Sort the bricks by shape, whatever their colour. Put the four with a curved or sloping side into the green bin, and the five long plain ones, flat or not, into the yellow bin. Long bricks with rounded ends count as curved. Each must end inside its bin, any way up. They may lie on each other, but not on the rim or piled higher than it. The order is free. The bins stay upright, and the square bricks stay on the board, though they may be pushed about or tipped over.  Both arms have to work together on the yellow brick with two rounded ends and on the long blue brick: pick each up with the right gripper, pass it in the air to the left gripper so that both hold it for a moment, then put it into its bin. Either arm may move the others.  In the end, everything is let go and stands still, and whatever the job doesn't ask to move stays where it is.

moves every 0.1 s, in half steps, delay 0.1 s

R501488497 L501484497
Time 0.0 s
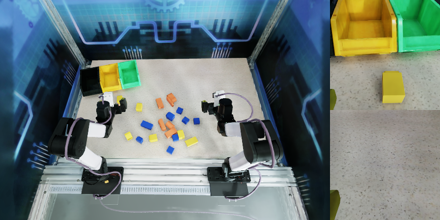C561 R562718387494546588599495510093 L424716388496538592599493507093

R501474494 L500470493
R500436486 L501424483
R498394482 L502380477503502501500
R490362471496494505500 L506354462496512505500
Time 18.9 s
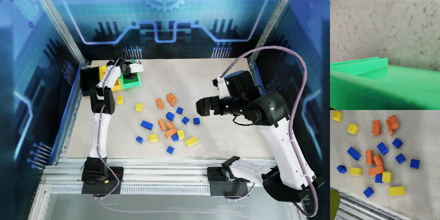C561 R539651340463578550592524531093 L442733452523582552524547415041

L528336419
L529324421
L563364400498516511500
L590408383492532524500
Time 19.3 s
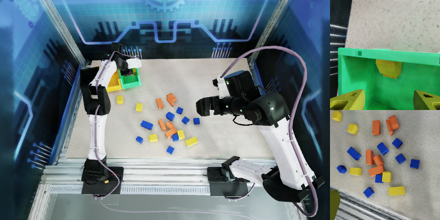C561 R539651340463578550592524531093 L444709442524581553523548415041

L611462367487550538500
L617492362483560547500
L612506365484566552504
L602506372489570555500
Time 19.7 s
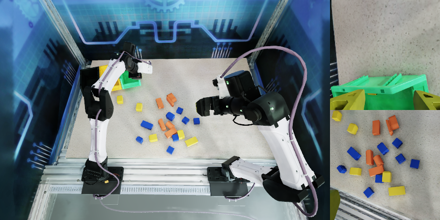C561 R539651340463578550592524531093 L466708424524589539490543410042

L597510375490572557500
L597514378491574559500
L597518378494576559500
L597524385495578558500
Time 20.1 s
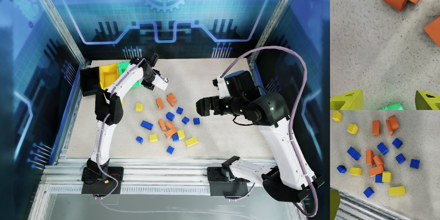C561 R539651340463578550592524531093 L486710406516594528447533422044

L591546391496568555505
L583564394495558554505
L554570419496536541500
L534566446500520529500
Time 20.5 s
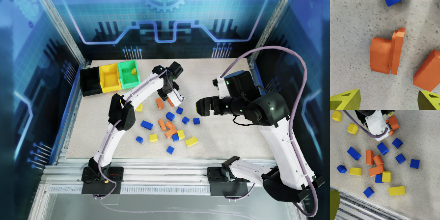C561 R539651340463578550592524531093 L506718390507597523419519444049

L505548475501506519500
L487542494501500516500
L482534502502498513500
L483528499502498513500
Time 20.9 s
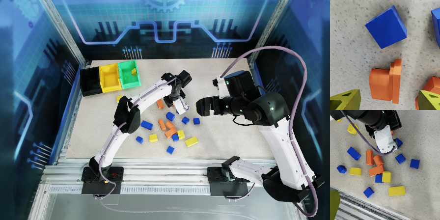C561 R539651340463578550592524531093 L509722387505597523416517448049

L482524498502498513500
L482522498502498513500
L483522497501500512500
L482520495499500513500
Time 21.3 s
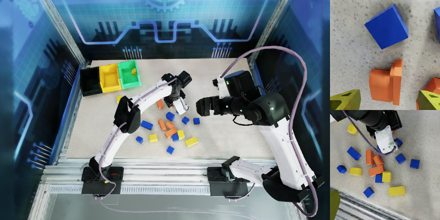C561 R539651340463578550592524531093 L509722387505597523417517448049

L482520495499500513500
L482518495499500513500
L482518495501500512500
L483518497501498512500
L482518495499500513500
L483516497501500512500
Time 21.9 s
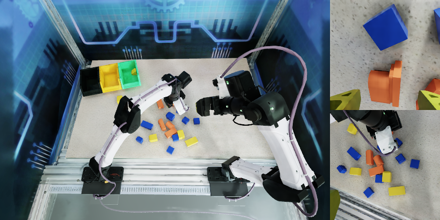C561 R539651340463578550592524531093 L509723387505597523416516448049

L483514497501500512500
L483516497501498512500
L483516497501498512500
L483516497501500512500
L483516497501500512500
L483516497501500512500
L482516495501498512500
L482516495501498512500
L482516495501500512500
L482514495501500512500
L483514497501500512500
L483512497501498512500
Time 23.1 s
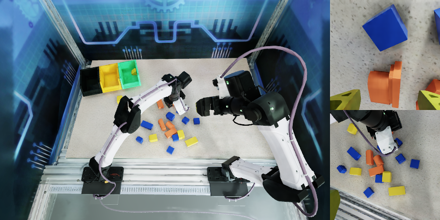C561 R539651340463578550592524531093 L509723387505597523416516448049

L483512497501498512500
L474520512502500513500
L468528531504500517500
L461556543505498518500
L458576552505498518500
L465572538504498517500
L472562523504500514500
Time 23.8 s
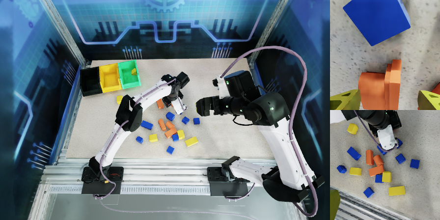C561 R539651340463578550592524531093 L505732393500597523417513446049

L479542509503500512500
L482532502502502513500
L479530497499500513460
L477530494497500514460
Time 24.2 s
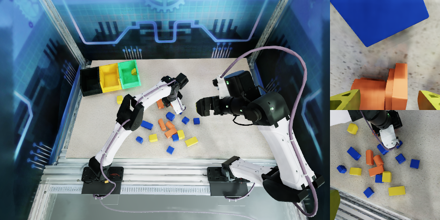C561 R539651340463578550592524531093 L506734396502597526417516447031

L473530492497500517470
L471530488494500516487
L472530487494500516487
L472532487494500516487
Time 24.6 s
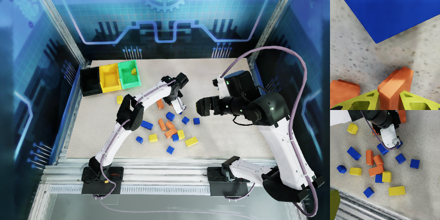C561 R539651340463578550592524531093 L506734396502596526416516448013

L472494480496500515490
L474458472496500515490
R489510505 L475412462499498513490
R478518507 L477368451499496510490
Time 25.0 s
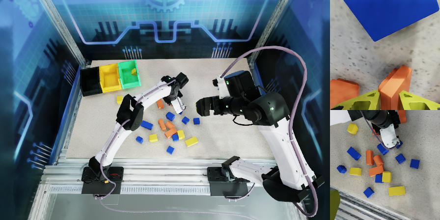C561 R539651340463579550592524531093 L505733395500597525416514447011

R449544517497494495500 L453336462504484502490
R422558530498488494500 L431312476506472494490
R396576545497478485494 L397336504512458485490
R379588556497470481494 L371372530514448481490
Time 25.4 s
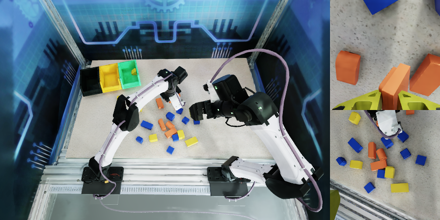C561 R530661339463583542590520540091 L500713393502596527421518441011

R368596561497462478492 L342422552513438480490
R367600560499456477495 L343454563513438480490
R368594554502450477493 L360474567515440476490
R366592551502446477500 L372478568518444473490
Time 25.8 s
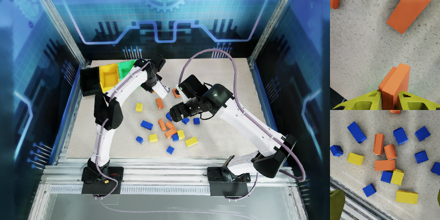C561 R510679346470591527582511556082 L472707402499595530446525420011

R361588551501442480494 L378476569520444472490
R358582551501440483500 L378470573524446472490
R363588543498438482494 L378476576524446472490
R368598537497438481495 L378482576523446473490
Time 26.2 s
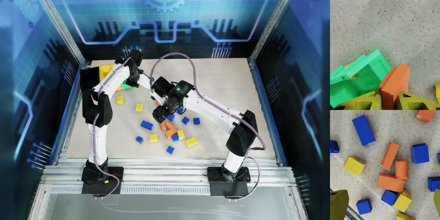C561 R490695355477596517565502576075 L450709414499593536474534410011

R383614527495444482494 L379478578526446473490
R401624518493452483500 L381480581527446475490
R434614505492466488500 L384488582523450477490
R453598502494478494500 L386494585522456478490
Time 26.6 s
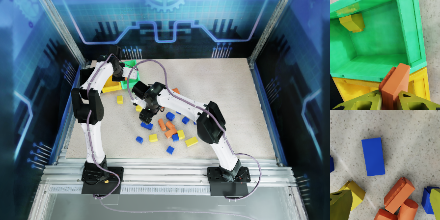C561 R474715359484598510546498589070 L428707425497589545504545411011

R470566498496488501500 L406496575516468485490
R474546498498492504500 L423494561511480488490
R483538492497494502500 L456492541509490492490
R489538488494494499500 L479494523506496494490
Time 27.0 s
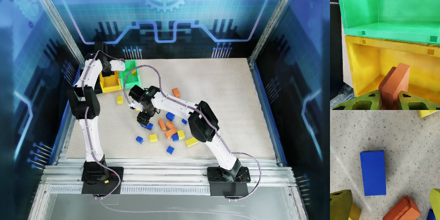C561 R471719361482598511544497590070 L412708436495586551519551416011

R494534487493494497500 L497500507
R496532486493494497500 L503500505
R496532486493494497500 L503500505
R497532485493494497500 L502500503
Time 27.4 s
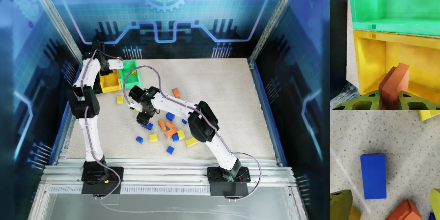C561 R471720361482598512543497590070 L412708436496586551520551416011

R497530485492494496500 L501500504
R497530485492496496500 L501500504
R497528488493496497500 L501500504
R497528488493496497500
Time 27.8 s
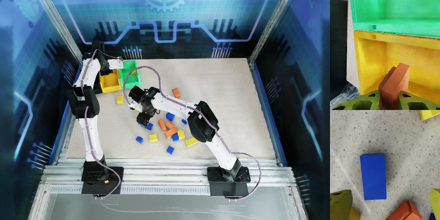C561 R471720361482598512543497590070 L412708437496586552520551417011

R496528486493496497500
R497528485492496496500
R497528485492496496500
R498528487492496496500
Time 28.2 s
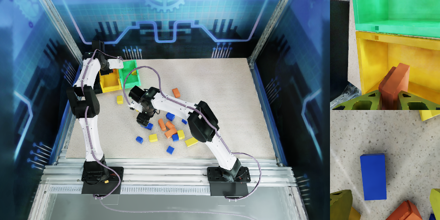C561 R471720361482598512543497590070 L412707437496585552520552417011

R498528487492496496500
R498528487492496496500
R498528487492496496500
R498528487492496496500
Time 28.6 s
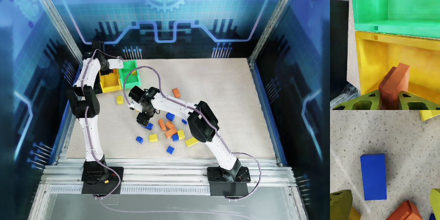C561 R471721361482598511543497590070 L412708437496586552521551417011

R498524487493496497500
R498516489494496499500
R499506491
R499504496
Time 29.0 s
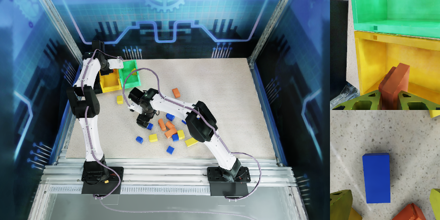C561 R470723360483598509542499591070 L412708437496586552521551417011

R501504497
R501504497
R501504497
R501504497
R501504497
R493514490499500503500 L493512512
R485524484 L486524522
R478552486 L479560540
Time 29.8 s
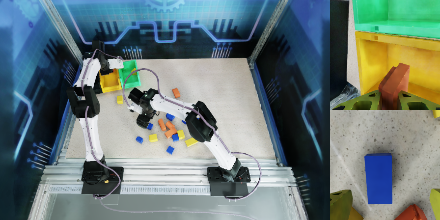C561 R470725358483598508541500591070 L412708439496585552521552417011

R473568492 L472592552
R480572499 L477598552498502501490
R489564505499506503500 L483586550
R491536508501506504500 L492546539504504502490
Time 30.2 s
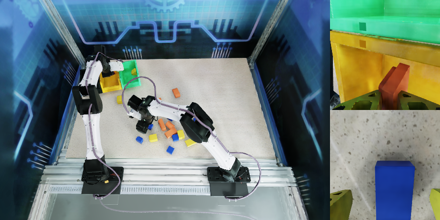C561 R468736356485599506538500592070 L408726444496588547523546415011

R489516509502506506500 L497512535508504502490
R493506507501508504460 L498492526508504502514
R496506505499508503460 L499490513506504501512
R499506503501508502463 L499498503501504502510
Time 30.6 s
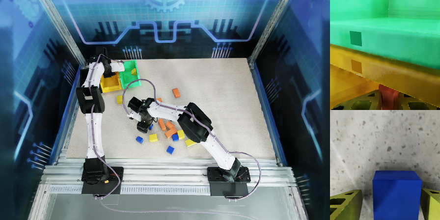C561 R467738356483598507538500592032 L407727449496586551523550417022

R501504504500506500483 L499504498
R501504504500506500484 L503470486
R501506502500506500484 L507436474501504502500
R507468500501506502490 L516400451
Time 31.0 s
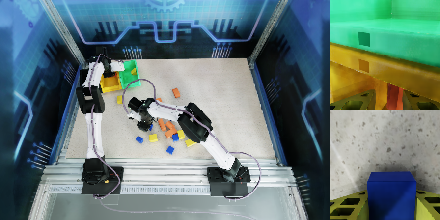C561 R467738356483598507539500592031 L407728448496587550523549416022

R515432497501506502490 L525362433501504502500
R522390500502512506490 L543322428513502501500
R529350505501516512490 L559308430525502498500
R524332511499542546490 L586350402533504478511
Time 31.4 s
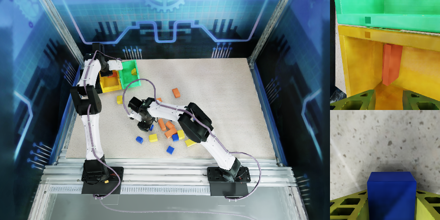C561 R469734355484599506539501592031 L409710437497587549524548416022

R519336514497568579490 L613388392543508457511
R530358516486586598490 L630420385550516434516
R513370527481590613490 L637422402560520417510
R495376537479582620490 L643418415561528407515
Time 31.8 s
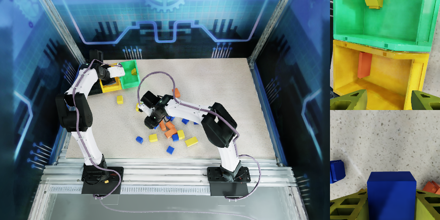C561 R479718353457590510564523573031 L424704414519580557535549420042

R491372537478574625490 L649416413556536403510
R495364539478560625490 L653412408547548401515
R503356541480550626490 L654412396541556403510
R509350542484534624490 L655412383531566410516
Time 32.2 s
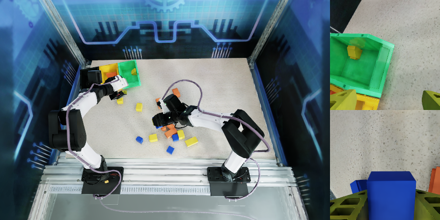C561 R485714354426564519565564541031 L443703398558553562547541421061

R517348539488524619490 L653412372525572414511
R526348536490510612490 L648416366518580423515
R534348530496500606490 L642424356511586430510
R540358524502492590490 L639430355508586444515
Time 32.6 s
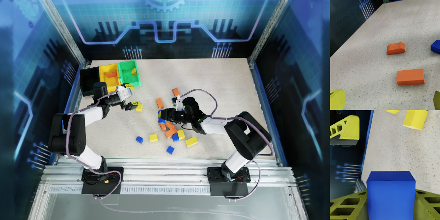C561 R490704360407527526533592522031 L465696380590520538533526409081

R548374514505486573490 L635446356505584456510
R540388502513486552490 L617454377507562471507
R531406496516488535490 L597460400508540480500
R518430491514492522490 L562470435509518489500
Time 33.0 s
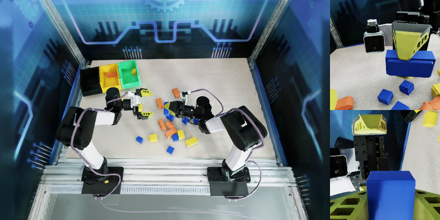C561 R496694363403503522508598520031 L486691363600503503502521402092

R512450492510496515490 L539482462507506493500
R511460495509498511490 L518494483
R511464498509500511490 L508498490503496498500
R512466499508502509490 L506500494503494498500
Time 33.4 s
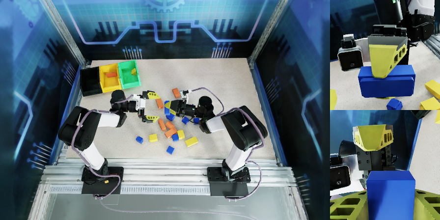C561 R496692362402500519504598521031 L490689359600501497497523403092

R511466502510504508490 L506500494503494498500
R511468502510504508490 L506500494503494498500
R511468502510504508490 L504500492502494499500
R511468502510504508490 L504500492502494499500
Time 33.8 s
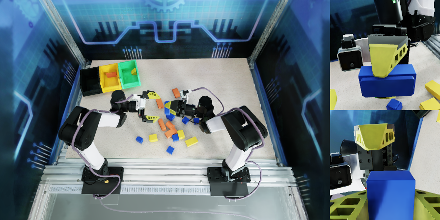C561 R496692362402500519504598521031 L490689359600501497497523403092

R511468502510504508490 L504500492503494498500
R511468502510504508490 L504500492503494498500
R509470503507504507490 L504500492503494498500
R508472502507502507490 L504502492502494499500
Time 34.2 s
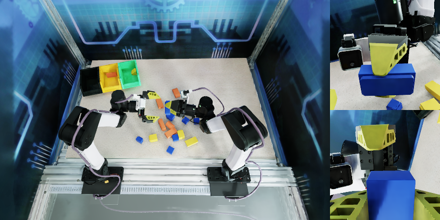C561 R497691362402498520503597522031 L490689359600501497497523403092

R506476501506502506490 L503504493502494499500
R504480499505502504490 L503504493503494501500
R502484499 L504504492503494501500
R502486499 L504504492502494499500
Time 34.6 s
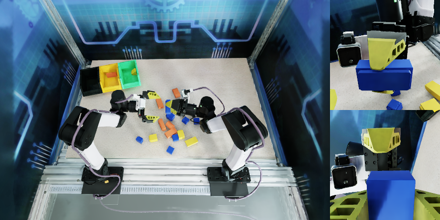C561 R497690362402497520502597523031 L490689359600501497497523403092

R502486499 L504504495502494499500
R502486499 L503504493503494501500
R502486499 L504502492503494501500
R503486501 L504502492503494501500
R503484501 L504502492502494499500
R503486501 L504502492502494499500
R503488501 L504502492503494501500
R501490502 L503502493504494499500
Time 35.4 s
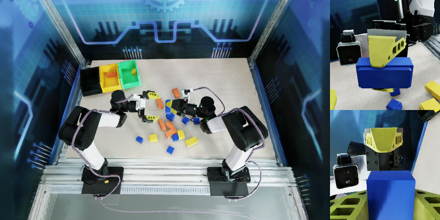C561 R497689362402496520501597524031 L490689359600501497497523403092

R501492502 L504502492504494499500
R501490502 L504502492502494499500
R501490502 L512502504503492498500
R501490502 L520502513503492498500
R501490502 L542502523502492496500
R501490502 L561494531504492495500
R501492502 L566486523507492496500
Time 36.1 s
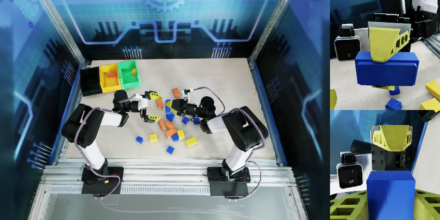C561 R497688362402496520501597524031 L495691361600501496496520402092

R501496502 L559484513508490494500
L541486504507490496500
L529490505505492497500
L518490505505492497460
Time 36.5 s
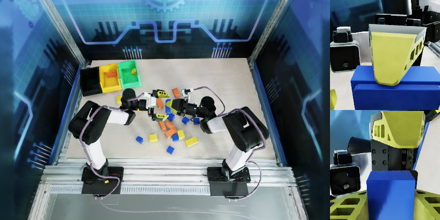C561 R497688362402496520501597525031 L502691362600500496496521402092

L513488506505492497460
L511490505505492497472
R496500493 L508488509505490497483
R496502493 L508488509505490497483
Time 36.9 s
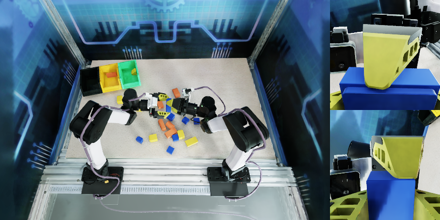C561 R498688363403495522501597525031 L503691361600500495495521402063

R497502495 L508488509505490497483
R498500497 L508488509505490497490
R498502497 L508488509505490497490
R497502495 L508488509505490497490
R497502495 L506490508505490497490
R495500496 L504490509505492497490
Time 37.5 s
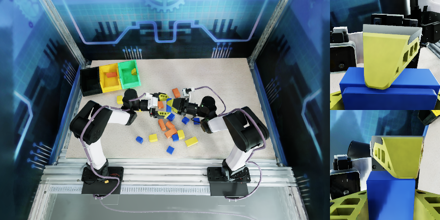C561 R498688363402495522501597525031 L504691361600500496496521402063

R495502496 L503490508505492497490
R495502496499498498526 L503490508505492497490
R497502495499498498526 L503490508505492497490
R497502495499498498519 L503490505505494497490
